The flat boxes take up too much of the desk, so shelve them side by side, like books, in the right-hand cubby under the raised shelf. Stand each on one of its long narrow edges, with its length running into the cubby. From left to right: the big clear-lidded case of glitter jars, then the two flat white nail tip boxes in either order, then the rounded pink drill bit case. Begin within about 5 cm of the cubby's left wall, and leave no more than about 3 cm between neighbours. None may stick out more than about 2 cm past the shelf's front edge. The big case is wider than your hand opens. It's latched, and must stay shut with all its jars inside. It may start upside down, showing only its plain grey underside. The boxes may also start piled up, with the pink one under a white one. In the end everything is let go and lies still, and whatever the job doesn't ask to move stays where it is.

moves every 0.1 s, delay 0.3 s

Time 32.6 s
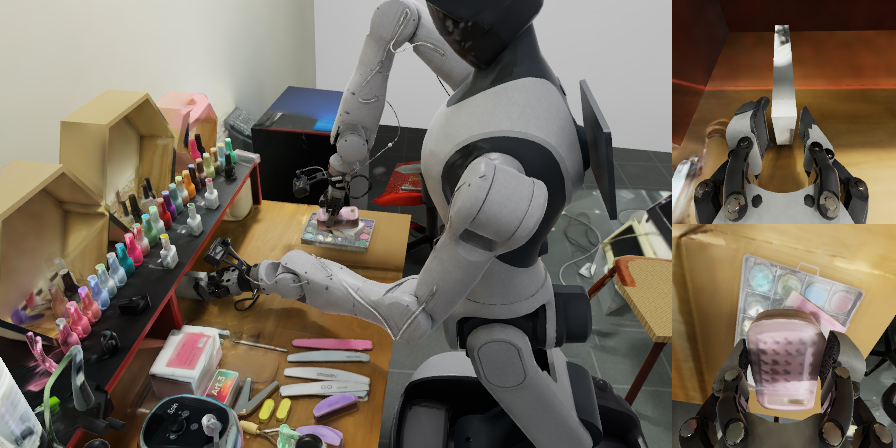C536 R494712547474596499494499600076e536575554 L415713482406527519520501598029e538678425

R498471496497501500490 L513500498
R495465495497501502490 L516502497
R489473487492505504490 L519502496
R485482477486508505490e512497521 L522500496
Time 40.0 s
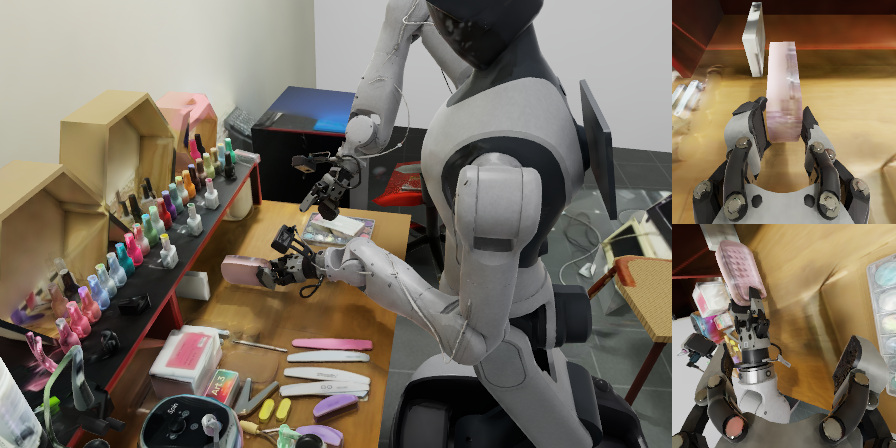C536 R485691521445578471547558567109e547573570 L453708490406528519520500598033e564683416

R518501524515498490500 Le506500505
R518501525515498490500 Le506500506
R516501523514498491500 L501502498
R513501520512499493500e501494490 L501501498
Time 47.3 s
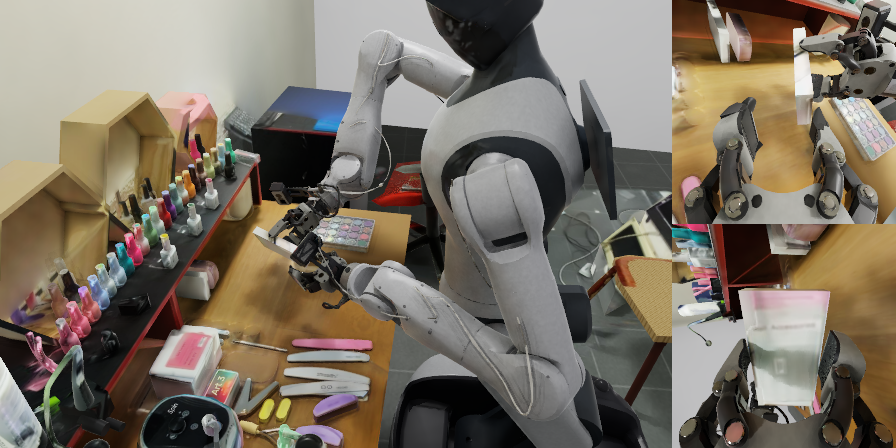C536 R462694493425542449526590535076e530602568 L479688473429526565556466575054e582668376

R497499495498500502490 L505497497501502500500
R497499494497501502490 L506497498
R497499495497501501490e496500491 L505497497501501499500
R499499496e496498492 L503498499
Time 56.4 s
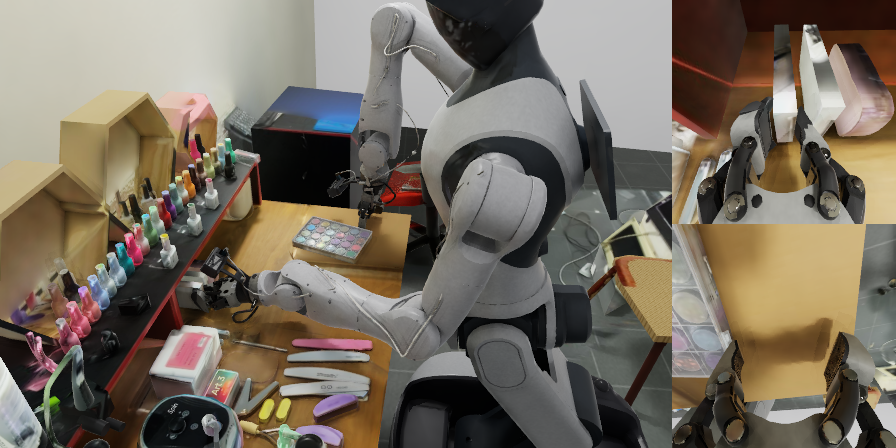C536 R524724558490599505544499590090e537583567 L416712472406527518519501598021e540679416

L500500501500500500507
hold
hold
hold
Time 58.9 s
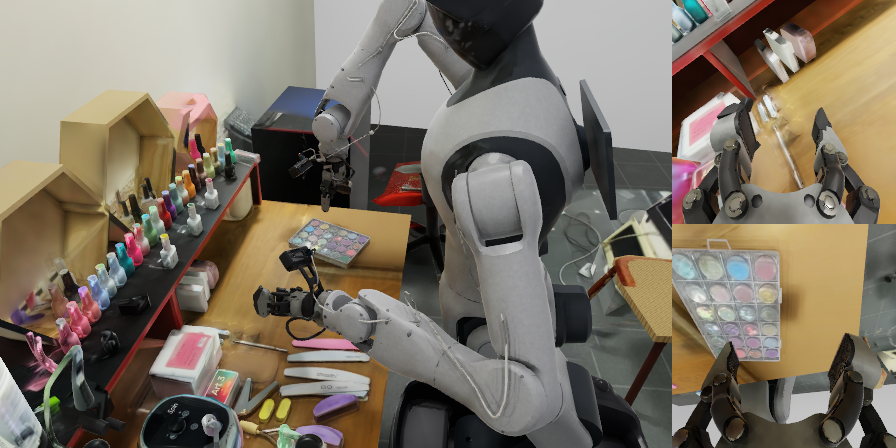C536 R496703554499600500547500588098e540574560 L463692451421527555561540568059e566654360

R482496499 L515493488493508502500
R483497499500499500500 L514495491494507501500
R483497498499500498500 L515492489493509502500e499464490
R481496498 L515491489493509503500e506471493
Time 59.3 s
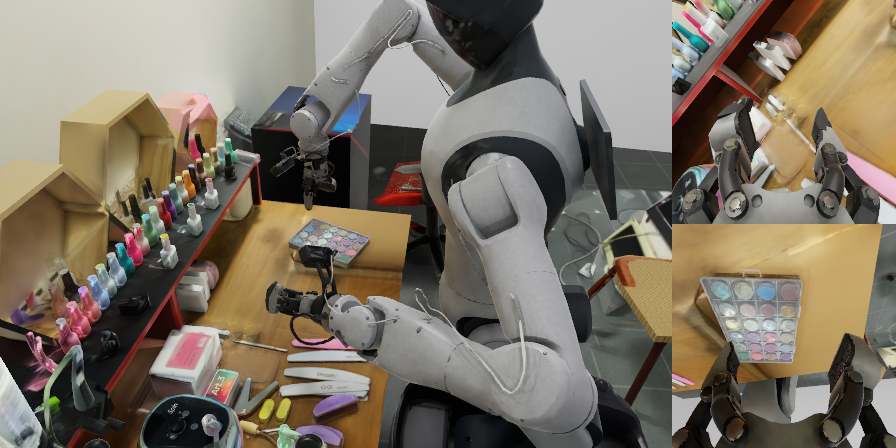C536 R486701552502600499547500588098e536578558 L471685444430531564569552550059e565635349

R489498500 L510497493496505501500
R491499499500499500500 L507497493497503501500
R491499499499499499500 L507495494497504501500
R490498499 L507495493497504501500
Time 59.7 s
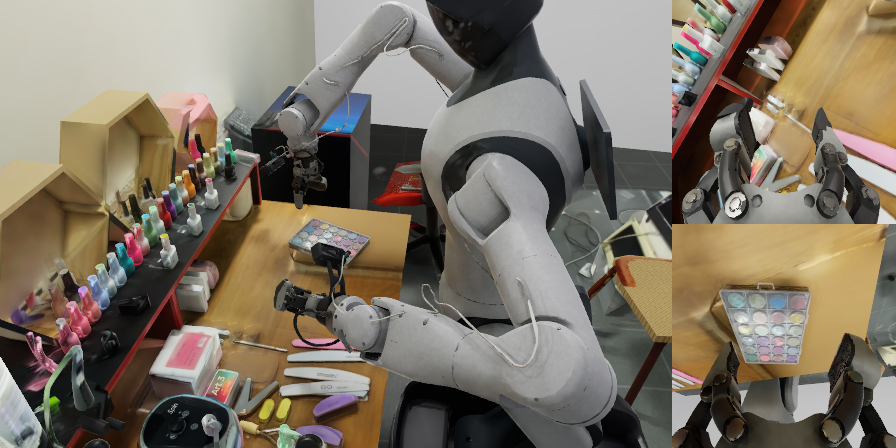C536 R481700551504600498547500588098e533580556 L477683441436534569572558538059e566625346

R492498500 L505496494497503501500
R493499500 L504497495498502501500
R494499500500500499500 L504496496498502501500
R494499500 L504497495498502501500
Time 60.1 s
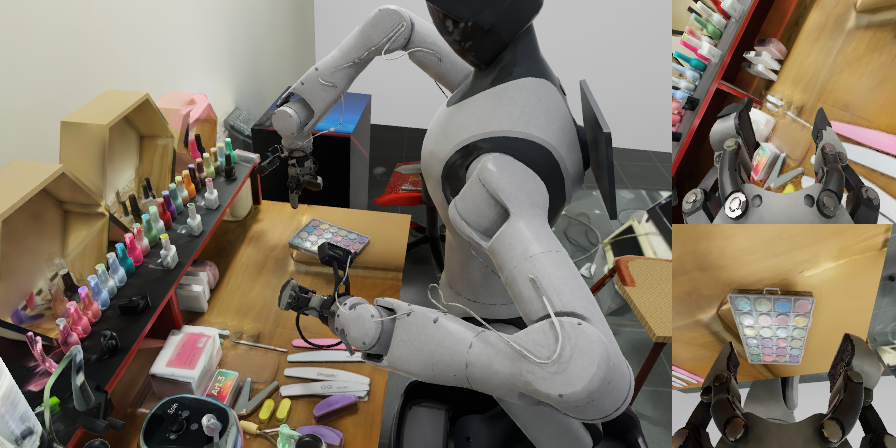C536 R478699551505600497546500589098e532582555 L479681439440536571573561531059e571624346

R493499500 L504497496498502501500
R495499500 L504498496499502501500
R497500500 L502498498
L500501498
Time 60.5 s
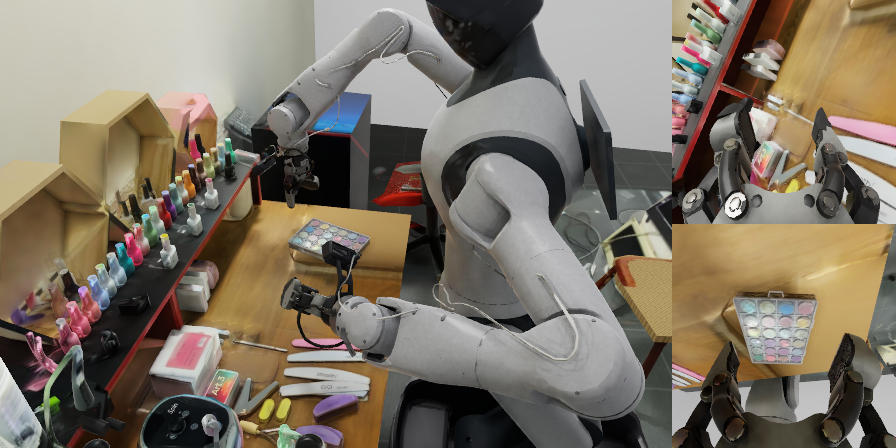C536 R476699550506600497546500589098e531583554 L481679438442538572573562527059e574623346

L500501498
L500501498
L500501498
hold
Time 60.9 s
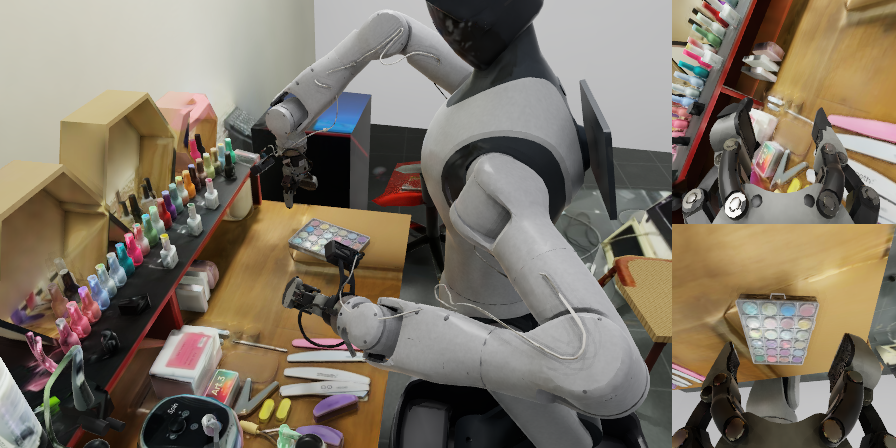C536 R475699550506600497546500589098e531584554 L482679437443537573573563526059e575623346

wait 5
R494514501501498506496 L508504502499502503500
R488528502501495512500 L516507503499505507500
R495527500500496508500 L516507503500504505500
R496527501501497507500 L516508502500504505500
R491531501501495511500 L518507503500505507500
R495530501501496509500 L516509502500504505500
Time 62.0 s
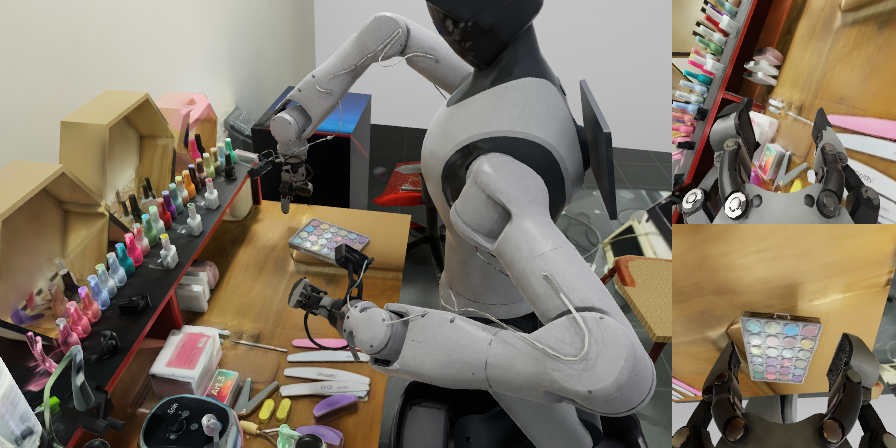C536 R471706551495600499542504591096e530587555 L486681438444534575570568522059e577622347

R500532501500499503500 L518509502500504506500
R500535500500499501500 L521509503500506508500e511505504
R501525501 L516508502500504504500e510506504
R513511497500502499500 L514506502501503505500
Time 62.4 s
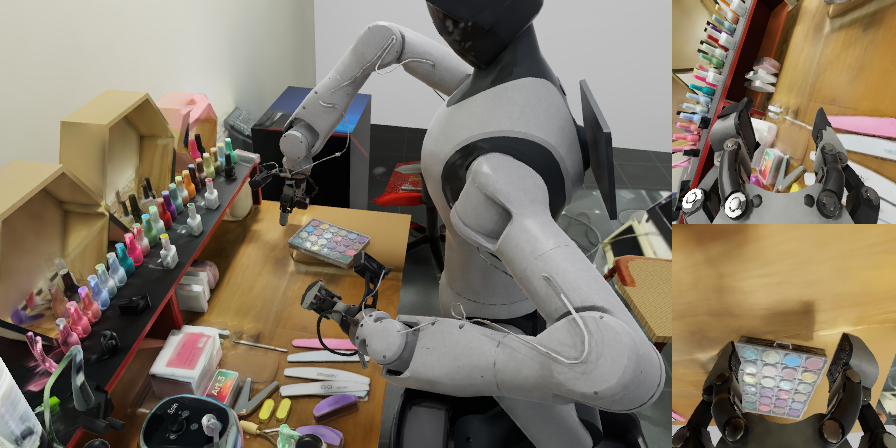C536 R467717551482598500536507593096e528592556 L493683439446527579563576517059e579622347

R521502495499505500500 L519507504500506509500
R529500494499508498500 L524511503500507509500
R531499496499510497500 L524510504500507509500
R530499494498510498500 L524511504500506509500
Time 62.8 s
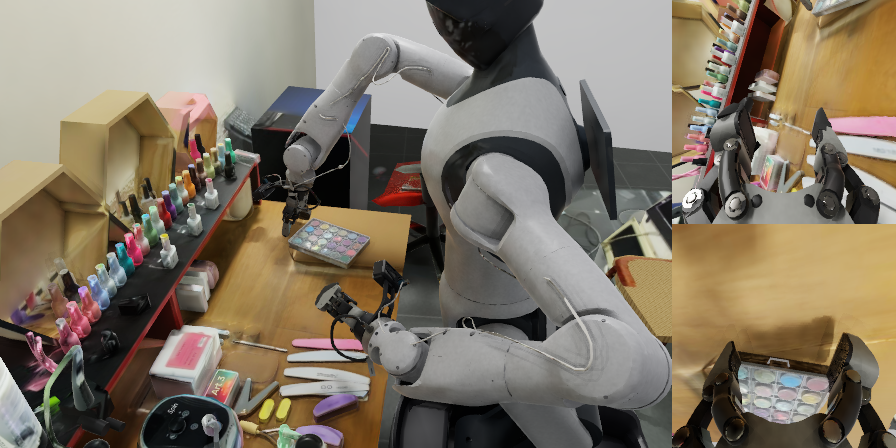C536 R471724550481598501539507592095e527596557 L501686440450522583556582512059e582624348

R530499494498510498500 L524510504500506510500
R530499493498511498500 L524511504500507510500
R529499492498511498500 L523510504500507509500
R529500490498510498500 L523510504500506509500
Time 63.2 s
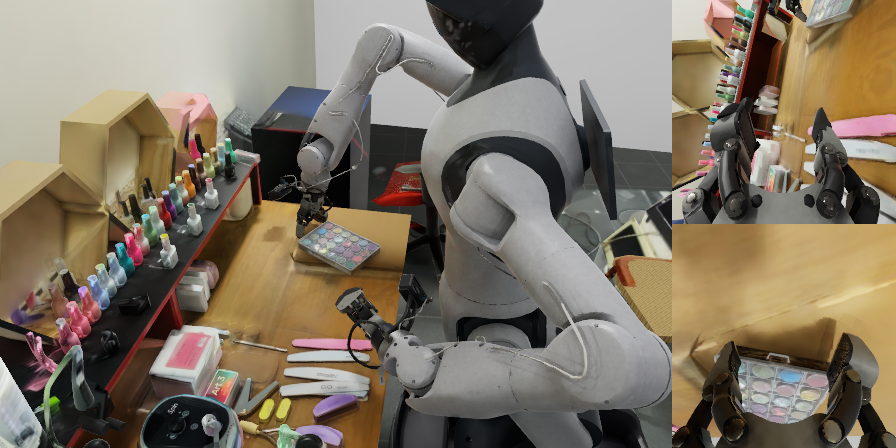C536 R483724548485599502552507585095e529592560 L511690441455515588544590507059e583625349

R528500490498510498500 L523510504500506510500
R528499488498510498500e507499513 L523510504500507509500
R528499488498510498500e507499512 L523509504500507509500
R528499485497510498500 L523509504500507510500
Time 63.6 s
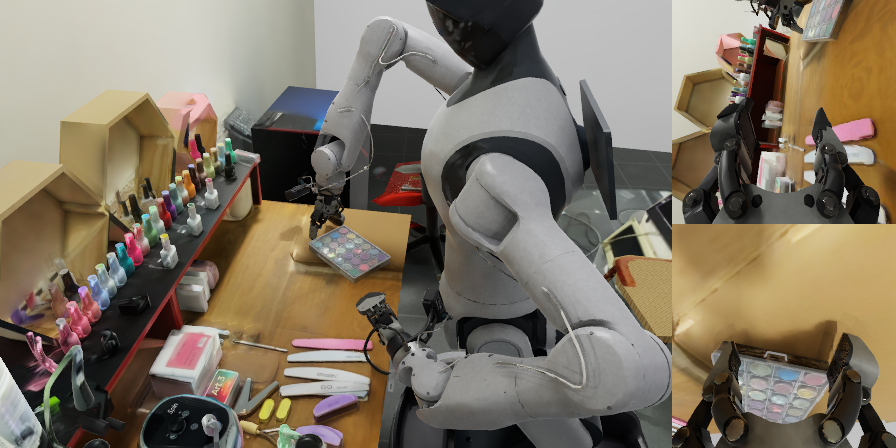C536 R494724545487599502565507576095e532590564 L521694442463509592530595503059e585629350

R527499485498510498500 L523510504500506510500
R526499484498511498500 L523512504500506510500e516517513
R525499483498511498500 L524514505500507510500e518519515
R525500482498510499500 L521519504500505509500
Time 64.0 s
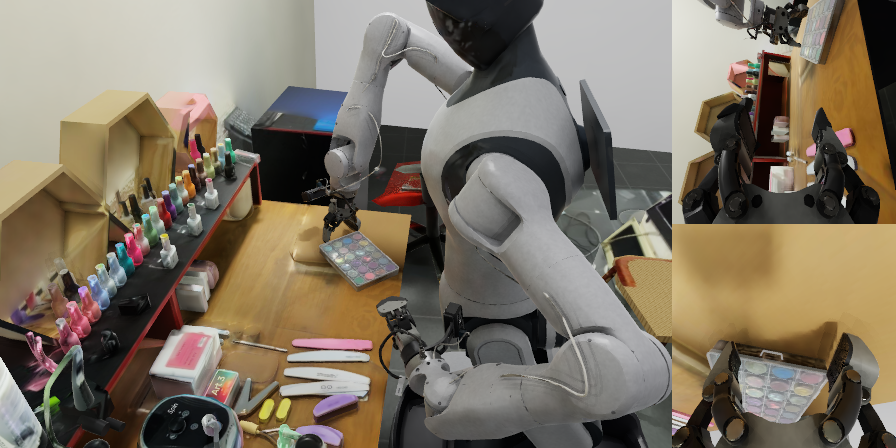C536 R505724540490599502576507565095e533590567 L531698444472505596516599500059e588634353

R525500481497510499500 L520523504501505508500
R524500482498509498500 L515526503501504505500
R519500485499507499500 L507525503e509524519
R515500486499506499500 L504521502500500501500e511521520
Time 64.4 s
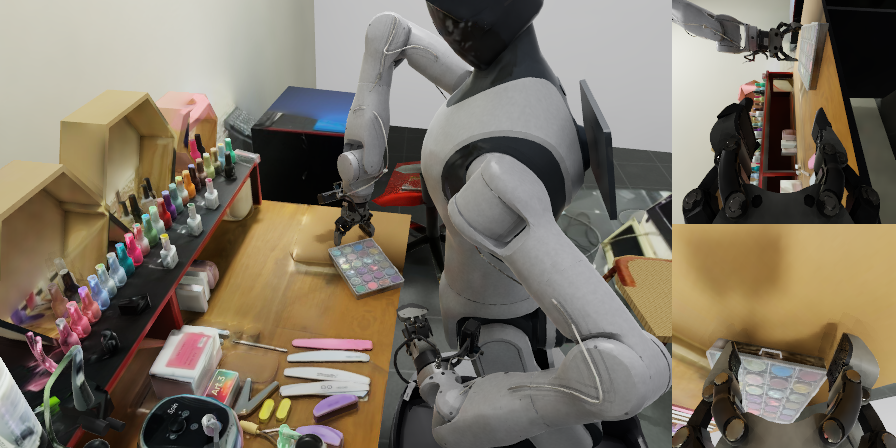C536 R514724533491600501585507552095e534591568 L542706445481501598502600499059e594641359

R511500492499503499500 L500511501
R508500493499502500500 L499509500
R508500493500503500500 L500510501
R509500493500503499500 L501510502e506512514
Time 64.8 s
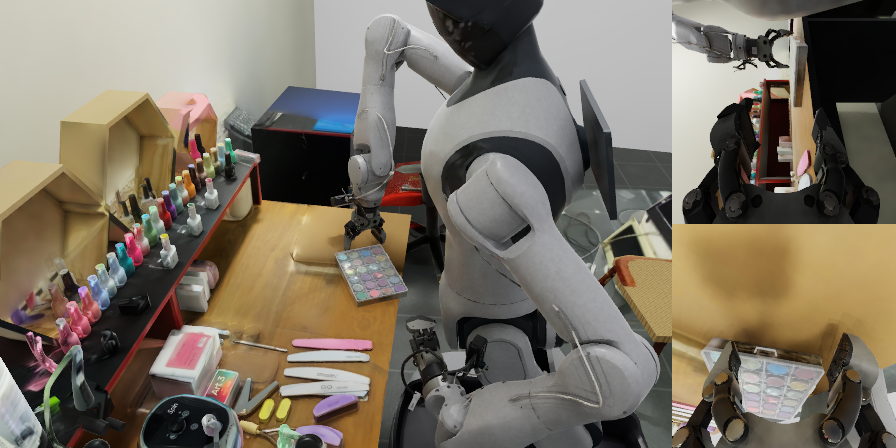C536 R519724528492600500589507545095e533592568 L544714445482501598501600499059e596648365

R508500493 L500508501e509512516
R506500495500502500500 L497506500
R506500495 L497506500
R506501496500502499500 L499505501
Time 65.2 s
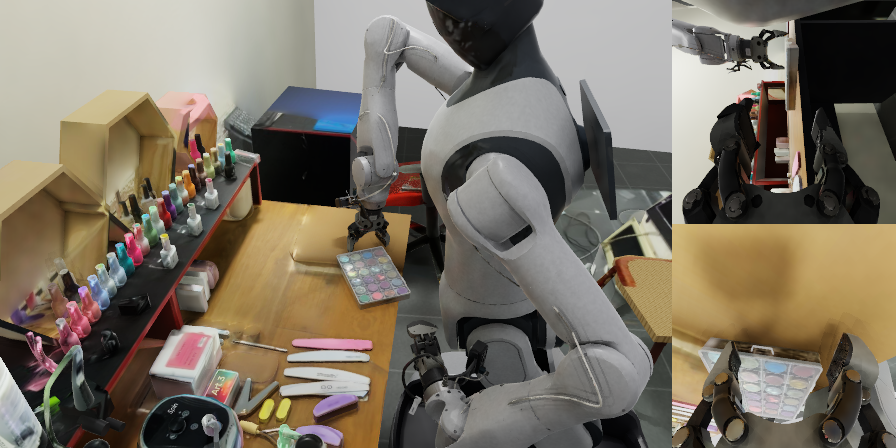C536 R521724526492600501591507541095e533593567 L546718446483501599500600499059e597652368

R506500495 L500505501e505508513
R505500496500502500500 L501505501e507509515
R504500497 L497502500
R503500499 L497500500
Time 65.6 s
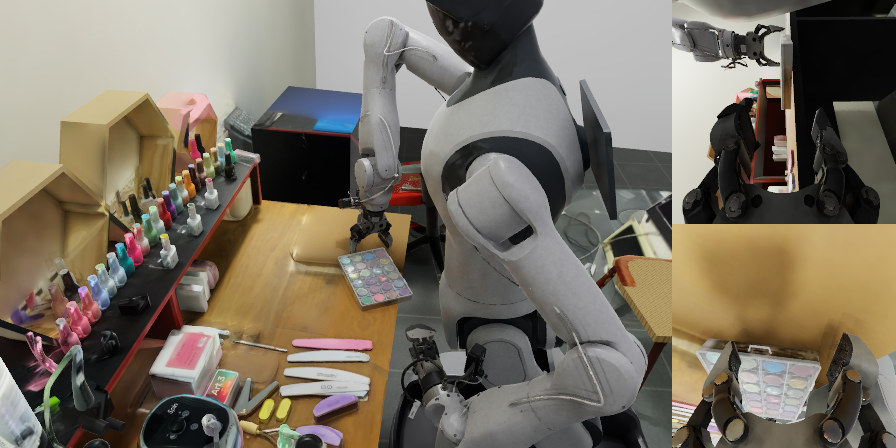C536 R523724525492600501592507539095e532593567 L546721446484501599500600499059e598654371

R502500499 L498500500
L498500500
L498499500
L498499501
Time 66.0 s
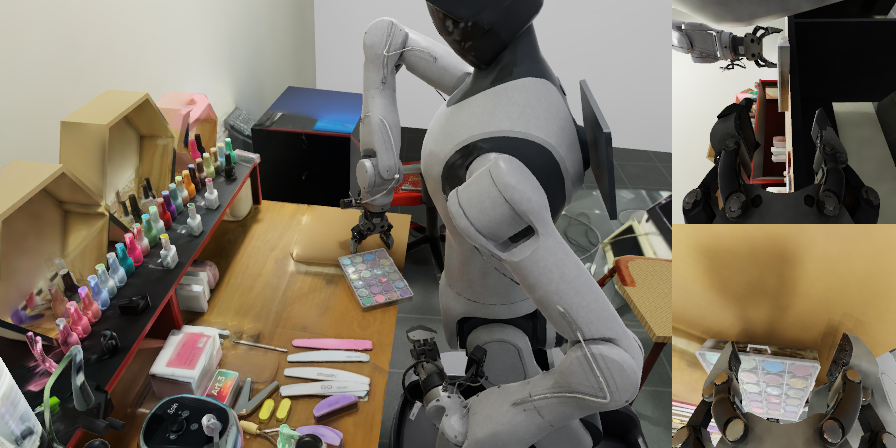C536 R523724524492600501592507538095e532594567 L546721446482501598500600499059e600655374

hold
hold
hold
hold
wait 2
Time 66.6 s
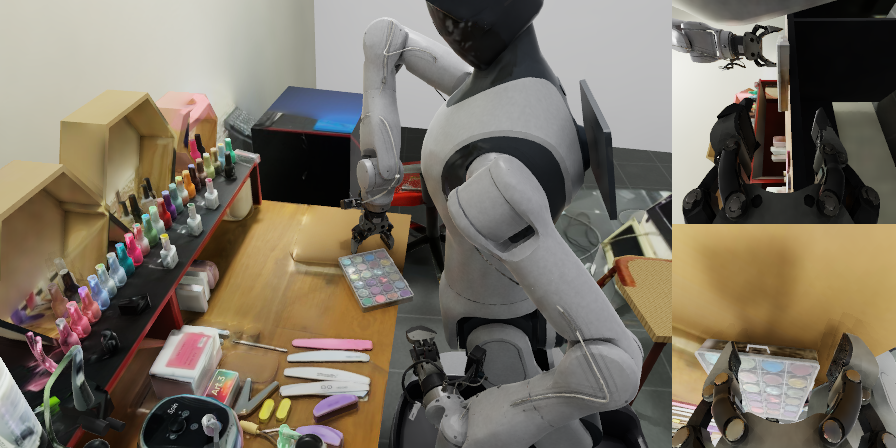C536 R524724524492600501592507538095e532594567 L545721446482501598500600499059e600656374

hold
R498500505499497500500
R495501511499494500500
R487501510501495500500
R480500504
R481499492
R486499485
R497500478
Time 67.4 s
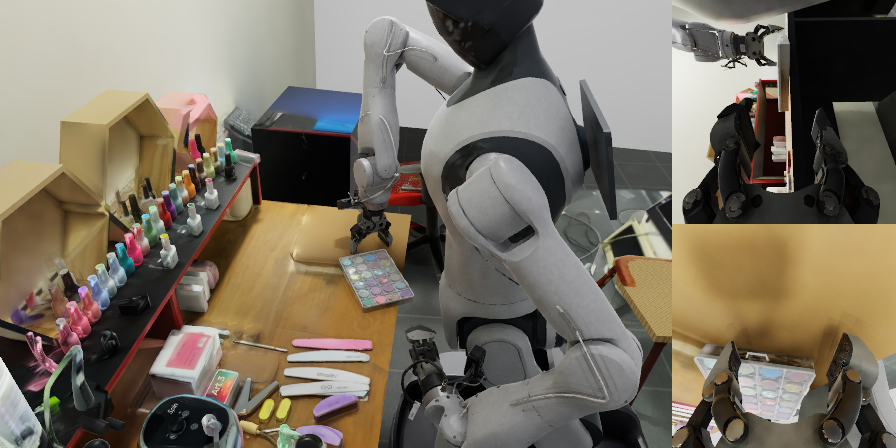C536 R521724526493600500590506544095e532593566 L545721446482501598500600499059e600656374

R504500475
R512500474499504500500
R517500476499509500500
R512501486500505500500
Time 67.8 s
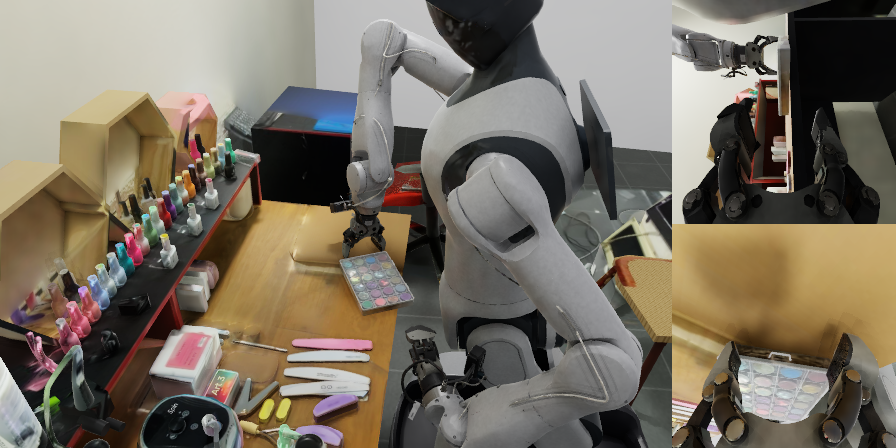C536 R518724518492600501590507543095e530595562 L545721446482501598500600499059e600656374

R511501487500504500500
R510500487500507500500
R511500485499506499500
R506500491500503500500
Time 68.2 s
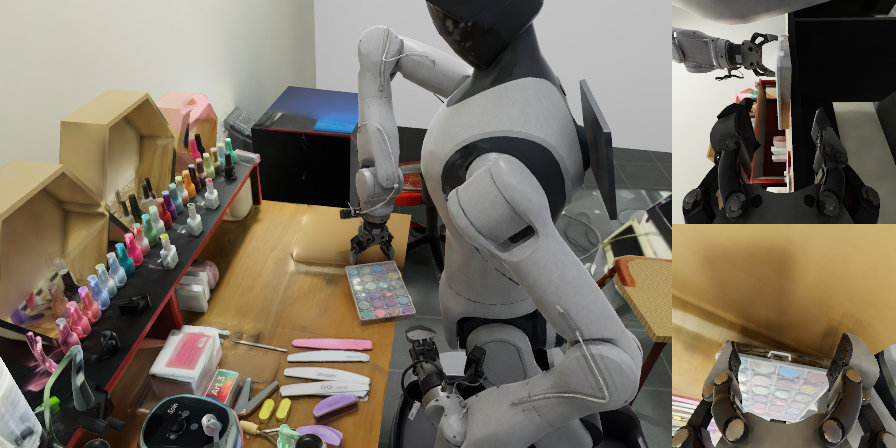C536 R523724512491600502594507534095e527597559 L545721446482501598500600499059e600656374

R504500493500502500500
R505500492500503500500e499511504
R504500492500503500500e499512505
R504500492499503499500
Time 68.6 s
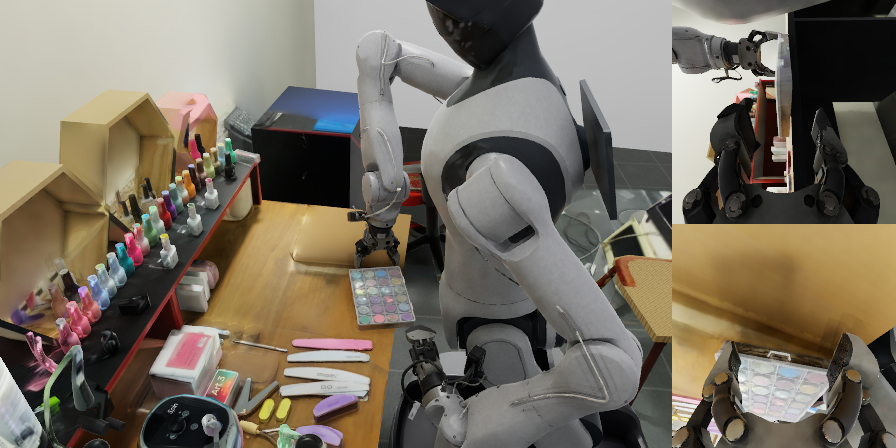C536 R526724507492600502596507527095e526600558 L545721446482501598500600499059e600656374

R503500494499503500500
R502500495500503501500
R503500495500503500500
R503500495
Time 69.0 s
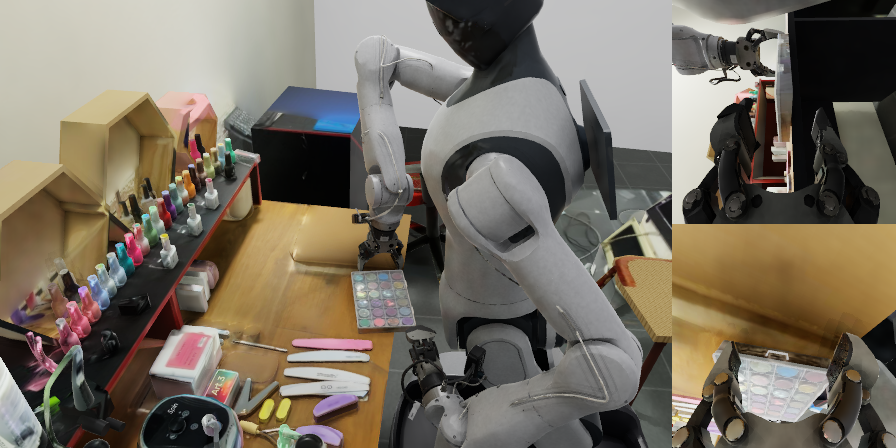C536 R528724504492600502597507523095e525603558 L545721446482501598500600499059e600656374

R501500497
Re501505504
Re501504504
hold
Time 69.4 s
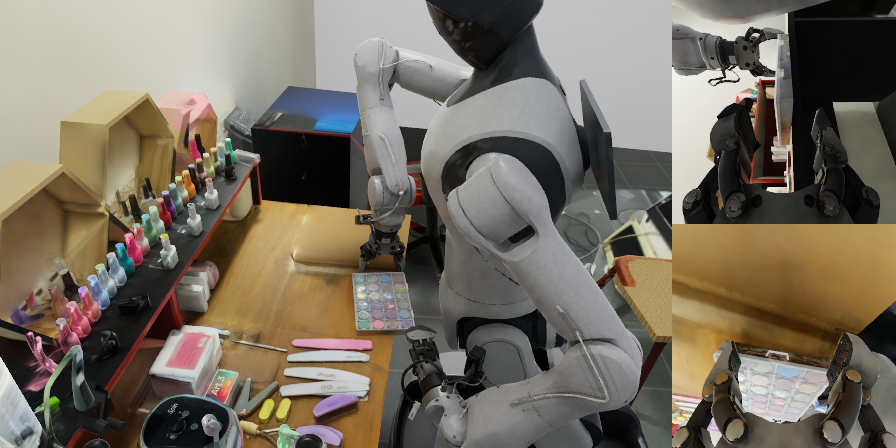C536 R529724503493600502598507521095e525604557 L545721446482501598500600499059e600656374

hold
hold
hold
hold
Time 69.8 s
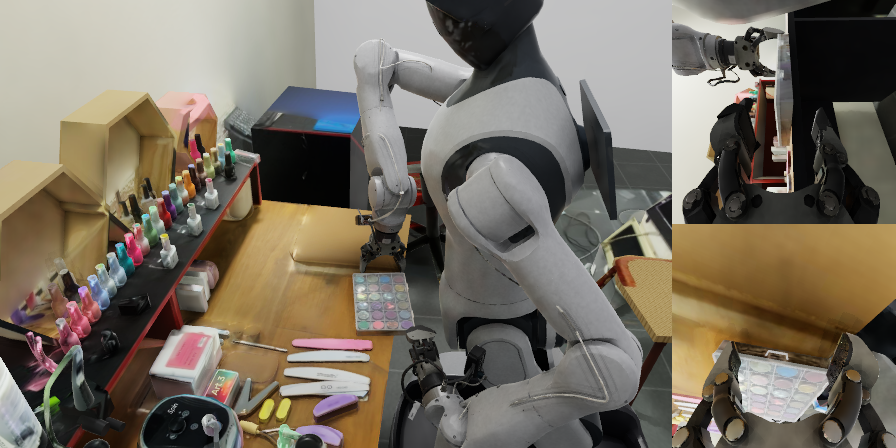C536 R529724503493600502598507521095e525604558 L545721446482501598500600499059e600656374

R489484498
R481468495500499499500
R470475487500498501500
R466491480501497501500e496506492
R469499477502497500500e492515486
R472501474500497499500
R472501474500497499500
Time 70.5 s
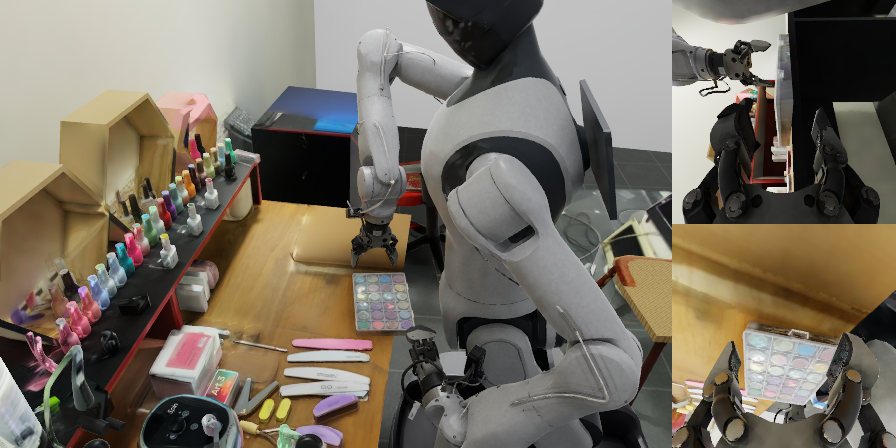C536 R520716499494600503597505525095e526601557 L545721446482501598500600499059e600656374

R471501475501497499500
R471500475501497499500
R471500475501497500500
R471500475501497500500
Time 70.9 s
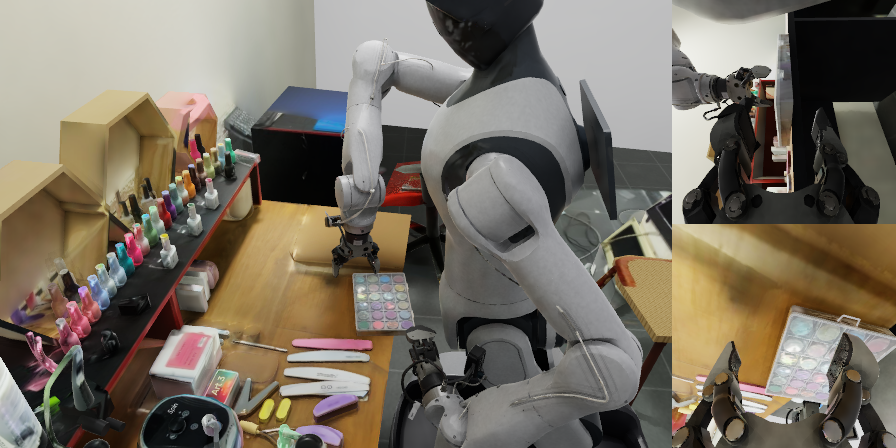C536 R509716489496600504596503529095e523605549 L545721446482501598500600499059e600656374

R473506476501497499500
R474511477501497499500
R481511481
R492515490e500518489
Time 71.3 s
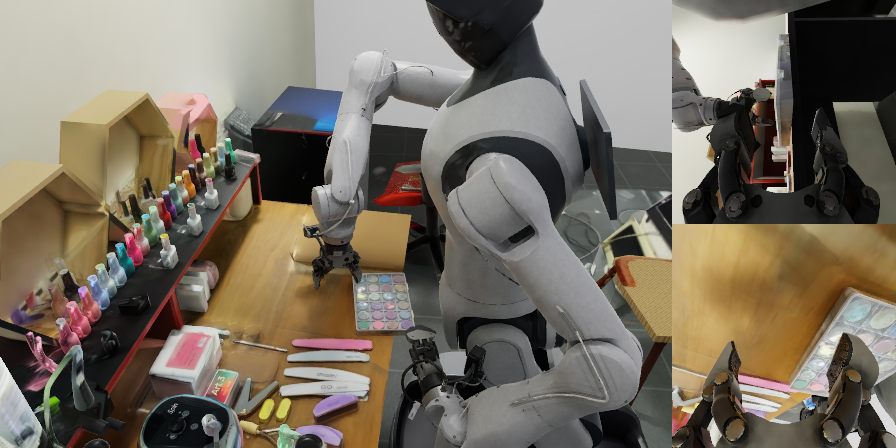C536 R497717480498600505594501534095e521609540 L545721446482501598500600499059e600656374

R501519497e500517496
R505518499
R507509500
R510502500
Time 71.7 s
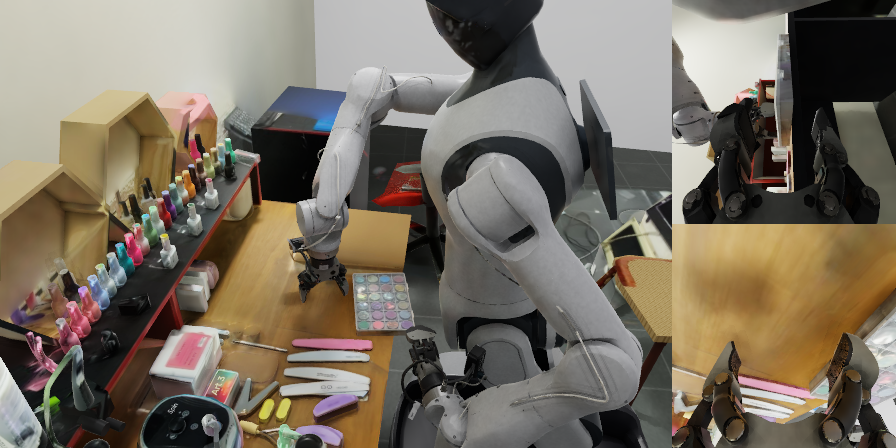C536 R493722475498600505594500535095e520615533 L545721446482501598500600499059e600656374

R511500501
R505500502
R504500501
R505499501
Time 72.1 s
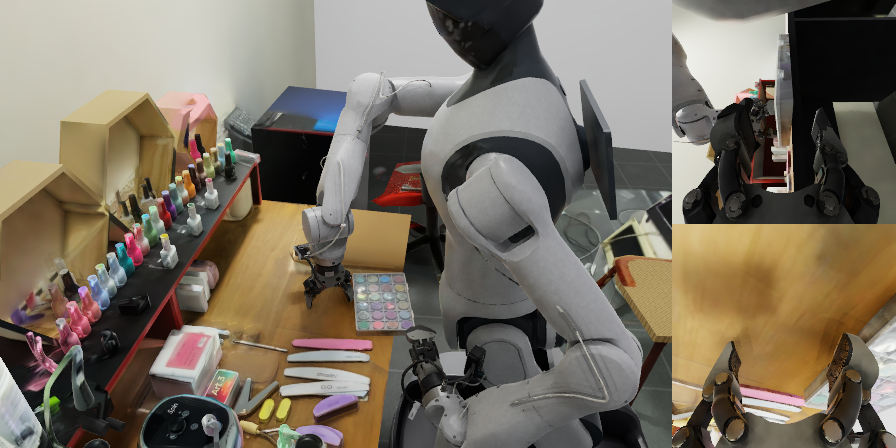C536 R496725475498600505594500535095e520617533 L545721446482501598500600499059e600656374

R507499501
R506499501
R506500501
R504500501
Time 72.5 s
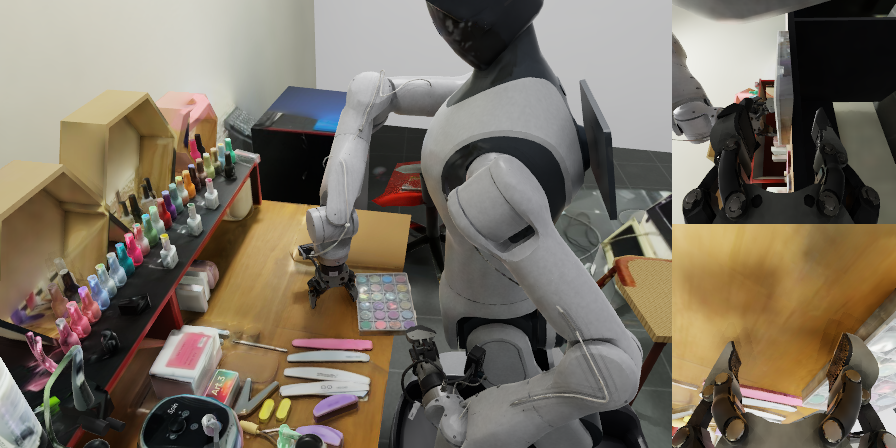C536 R498725475498600505594500535095e520617534 L545721446482501598500600499059e600656374

R502500501
hold
hold
hold
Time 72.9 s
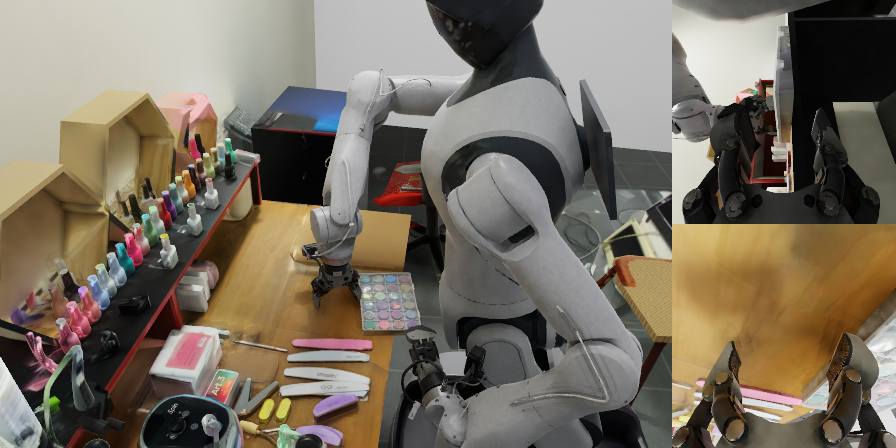C536 R500725475498600505594500535095e520616535 L545721446482501598500600499059e600656374

R493486503 L497499510500501501500
R486474506500499500500 L493499521
R483474505 L493498521501501501500
R486477513500497501500 L496499515
R489476522500495501500 L497500512e505508514
R490480521500497501500 L498500510e506507515
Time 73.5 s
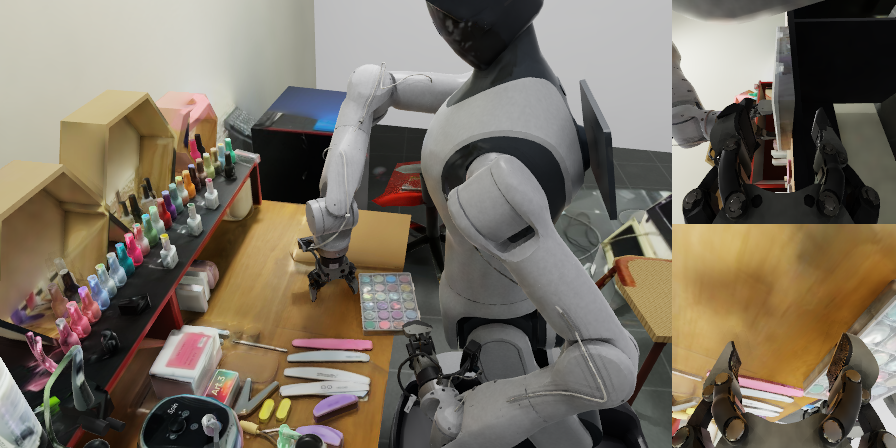C536 R496718477498600505593500536095e521612537 L543721452483500599499600500059e600658377

R491481522500496500500 L496499508
R493479525500494500500 L497500509
R492481523500496501500 L498500508
R492481524499496501500 L498500509
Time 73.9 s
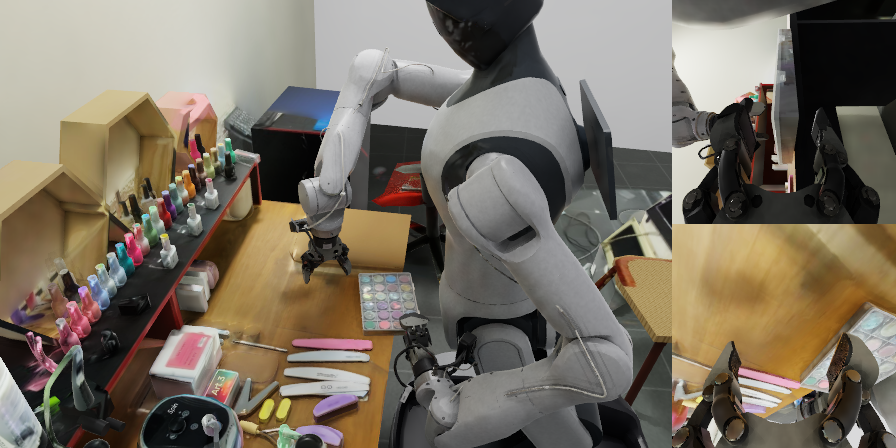C536 R494710485498600505590499543095e522605544 L543721456484500599499600500059e602660381

R492479527499494500500 L498500511
R492482524500496501500e509479514 L499499510
R495491511e505485503 L500500505500501500460
R498497504 L500500501500501500460
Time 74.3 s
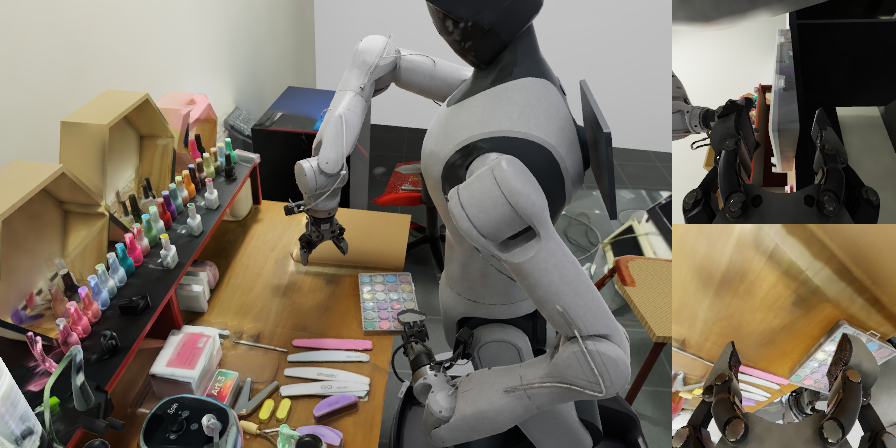C536 R491702495498600505586499550095e524600551 L541721460483500599499600499059e602661383

L500500500500501500460e501501504
L501501499500500500473e502501504
L499501499500499500476
L500501499500500500476
